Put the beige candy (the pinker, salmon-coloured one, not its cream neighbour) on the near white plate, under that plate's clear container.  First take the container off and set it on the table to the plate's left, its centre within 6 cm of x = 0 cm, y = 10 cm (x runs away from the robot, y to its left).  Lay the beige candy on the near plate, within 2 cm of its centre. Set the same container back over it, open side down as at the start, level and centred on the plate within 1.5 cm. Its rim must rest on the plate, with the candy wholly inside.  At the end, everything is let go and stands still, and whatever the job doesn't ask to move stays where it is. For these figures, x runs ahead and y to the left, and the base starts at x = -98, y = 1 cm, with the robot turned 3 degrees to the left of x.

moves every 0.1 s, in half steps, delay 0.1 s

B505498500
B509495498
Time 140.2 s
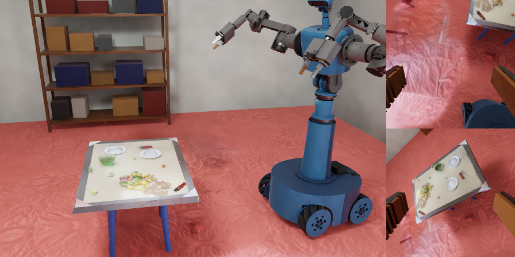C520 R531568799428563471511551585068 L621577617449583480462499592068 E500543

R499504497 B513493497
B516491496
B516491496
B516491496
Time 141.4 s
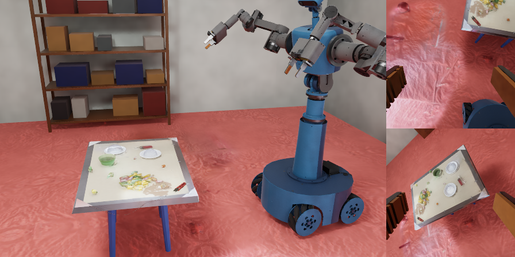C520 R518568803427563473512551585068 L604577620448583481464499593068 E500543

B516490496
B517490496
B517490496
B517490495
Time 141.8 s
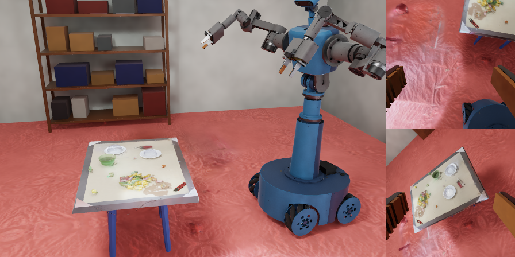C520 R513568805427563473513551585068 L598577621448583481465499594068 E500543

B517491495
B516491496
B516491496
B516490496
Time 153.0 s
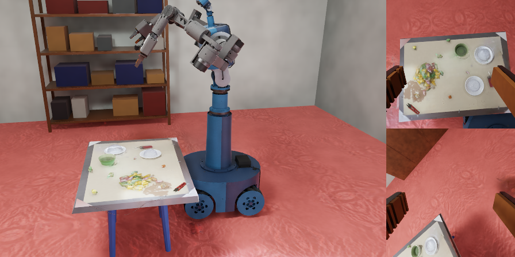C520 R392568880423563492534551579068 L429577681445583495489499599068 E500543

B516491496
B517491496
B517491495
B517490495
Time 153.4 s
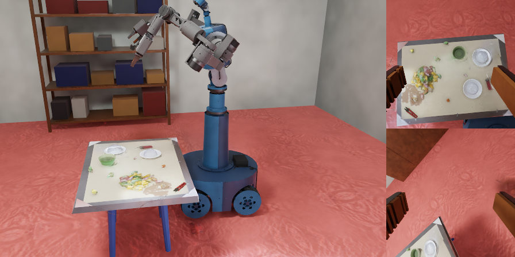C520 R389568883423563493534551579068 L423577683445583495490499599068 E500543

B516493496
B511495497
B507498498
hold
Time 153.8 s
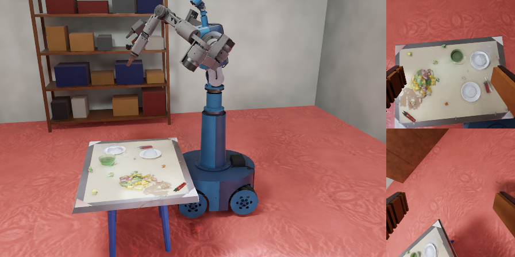C520 R385568885423563493535551579068 L419577685445583496490499600068 E500543

hold
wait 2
L505524509500500496500
L510548515501498492500
L517576526501498490500
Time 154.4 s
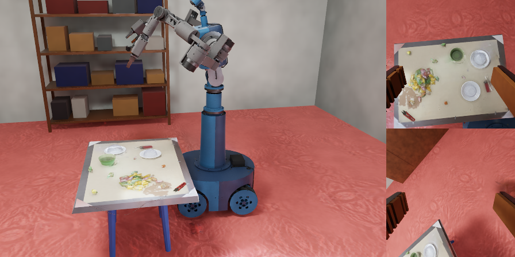C520 R385568885423563493535551579068 L420582687448585496490498599068 E500543

L520598534501498486500
L522606535502496484500
L522606537502496484500
L522608539502498484500
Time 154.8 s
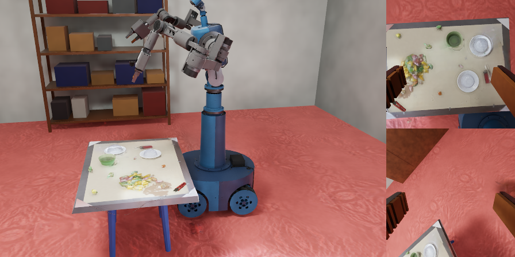C520 R385568885423563493535551579068 L425604695457590496486498599068 E500543

L522610539502498484500
L524610539502498484500
L526610539502498484500
L522608539502498484500
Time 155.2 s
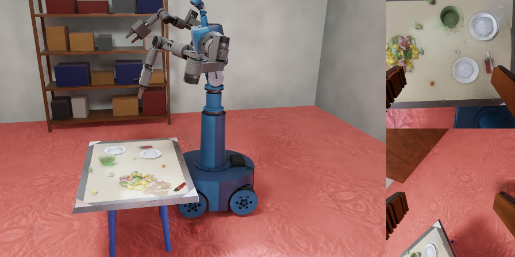C520 R385568885423563493535551579068 L430628703468595497484498599068 E500543

L524610537502498484500
L524608539502498484500
L524608539502498484500
L524608539502498484500
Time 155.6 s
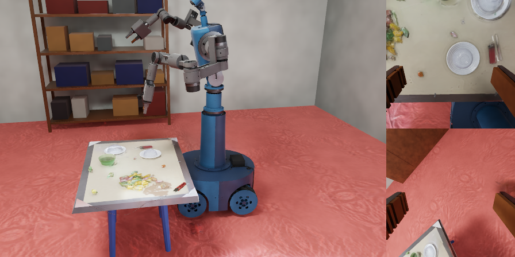C520 R385568885423563493535551579068 L434651711480598497482499598068 E500543

L524610539502496484500
L524608541504496484500
L524606541504498484500
L524602539502498484500
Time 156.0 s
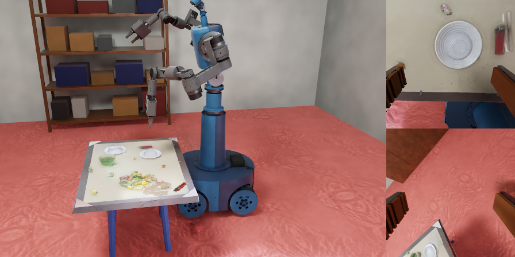C520 R385568885422563493535551579068 L439675719492600499478499598068 E500543

L522596537502498486500
L517570528501498490500
L512546519501498492500
L505522511
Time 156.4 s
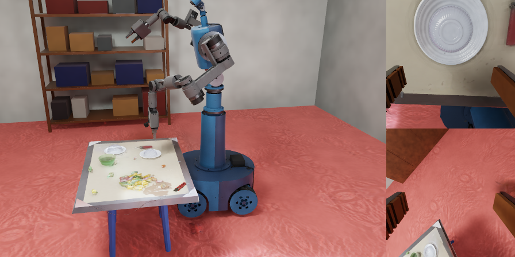C520 R385568885422563493535551579068 L442691725500600499477501597068 E500543

L502504502
hold
hold
L502528498500508500500
L504558496500516500500
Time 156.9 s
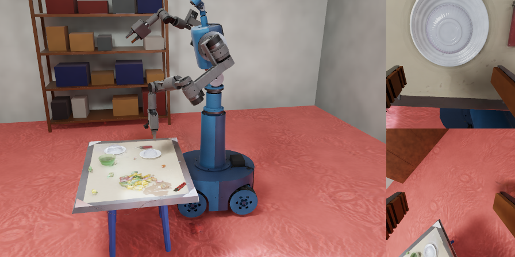C520 R385568885422563493535551579068 L443694725501600500480500598068 E500543

L508578497500520500500
L510590497500522500500
L506574499500512500500
L502556500
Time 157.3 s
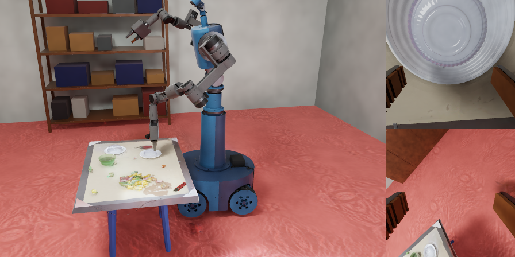C520 R385568885422563493535551579068 L445711724501600500493500600068 E500543

L496532502
L492512501
L488504501
L486502500
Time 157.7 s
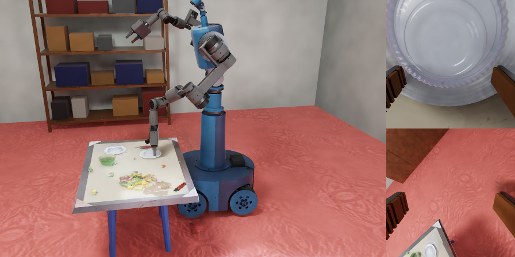C520 R385568885422563493535551579068 L443716724501600499493501600068 E500543

L492500501500500500494
L498498500500500500494
L500500500500500500489
L500500500500500500494
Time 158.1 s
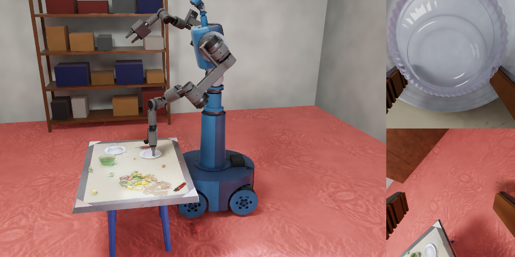C520 R385568885422563493535551579068 L442716724501600499493501600065 E500543

L500500500500500500491
L498500500500500500494
L500500500500500500494
L500500500500500500494
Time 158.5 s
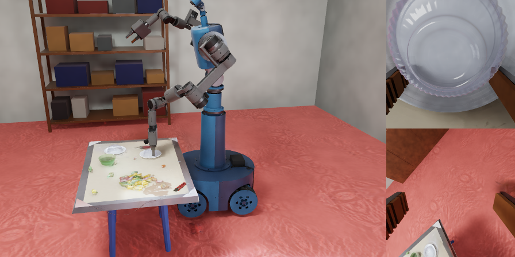C520 R385568885422563493535551579068 L442716724501600499493501600065 E500543

L500500500500500500504
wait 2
L502476496
L503452492
L513456469500498500500
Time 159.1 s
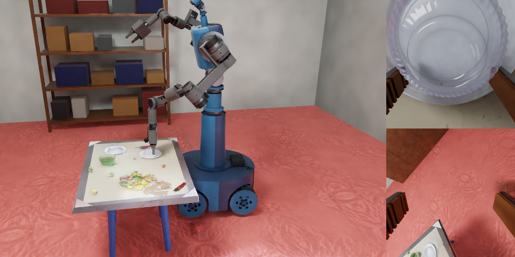C520 R385568885422563493535551579068 L442711724500600500493500600065 E500543

L526468448500494500500
L541484418500490500500
L553496401500488502500
L558500391498486500500
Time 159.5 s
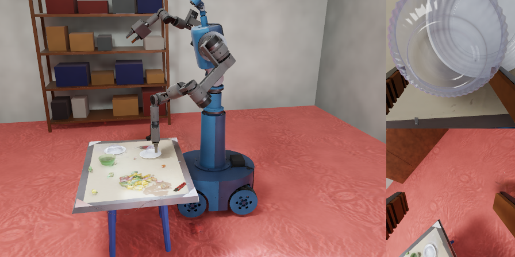C520 R386568886422563494535551578068 L450706709500600500487500599065 E500543

L560500388500486500500
L558500387500486500500
L560500388498484500500
L560500388500484500500
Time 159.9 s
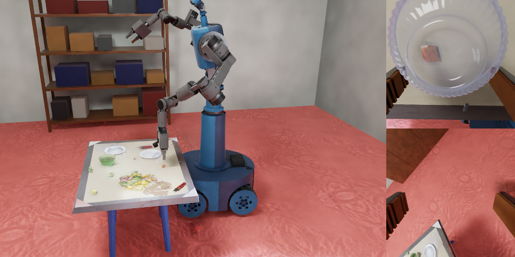C520 R386568886422563494535551578068 L462706685500600500476500597065 E500543

L562500388500486500500
L555502395498486500500
L550504409500488500500
L535510437500492500500
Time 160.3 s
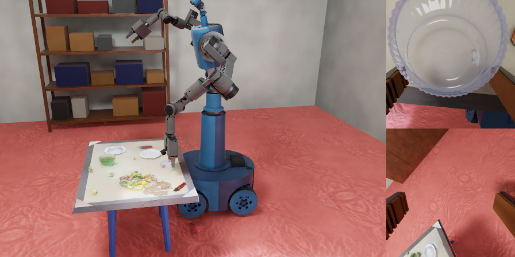C520 R386568886422563494535551578068 L474707664500600501468499595065 E500543

L522516460
L510510485
hold
hold
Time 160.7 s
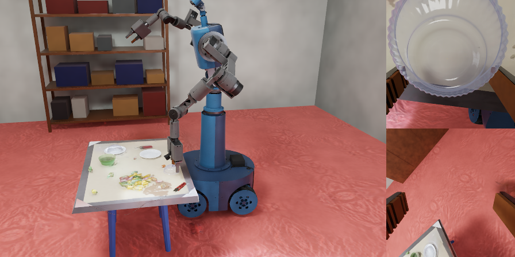C520 R385568885423563493535551579068 L478709658500600500466500594065 E500543

hold
L500520500
L500540500
L500534500
L500524502
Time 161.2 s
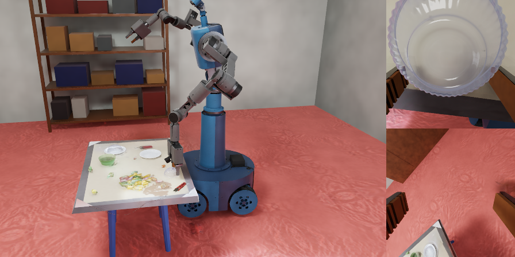C520 R385568885423563493535551579068 L478715658500600500465500594065 E500543

L500510502500500500514
hold
hold
hold
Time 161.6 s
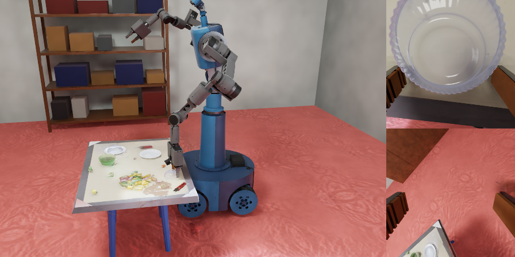C520 R385568885423563493535551579068 L478716658500600500465500594068 E500543

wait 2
L506498503
L513496505
L512480503
L506464501
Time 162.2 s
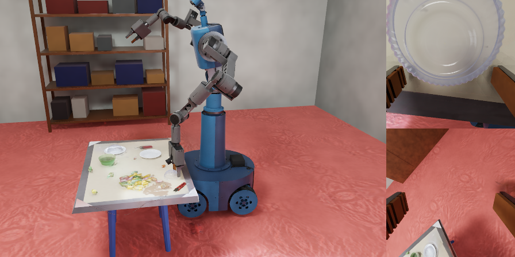C520 R385568885423563493535551579068 L480714660500600501466500594068 E500543

L502478498
L500494498
hold
hold
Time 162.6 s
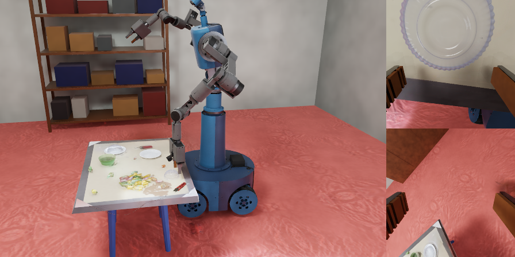C520 R385568885423563493535551579068 L480711659500600500466500594068 E500543

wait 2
L498480496
L497460494
L488468466500492500460
L481482438500484500460
L471490414500476500479
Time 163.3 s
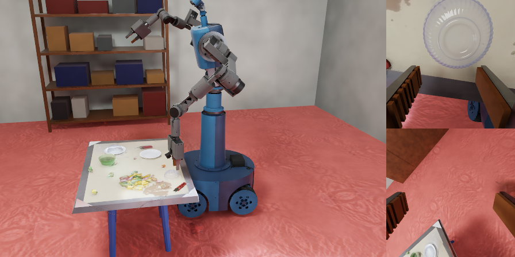C520 R385568885423563493535551579068 L478705652500600500461500592032 E500543

L465496400500472500490
L469500414500476500500
L475502435500482500500
L486516462500490500500
